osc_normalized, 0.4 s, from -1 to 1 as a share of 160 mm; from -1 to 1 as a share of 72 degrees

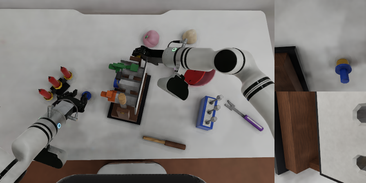R 462 -22 115, 37 62 -69, 17 69 70, 20. L 327 171 97, 65 -24 -72, 33 94 -2, 28. Camera 149 3 782, 27 -3 -96, -1 -100 3

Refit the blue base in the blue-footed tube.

[0.000, 0.000, 0.000, 0.000, 0.000, 0.000, 1.00, -0.007, -0.004, -0.013, 0.001, 0.000, -0.002, 0.01]
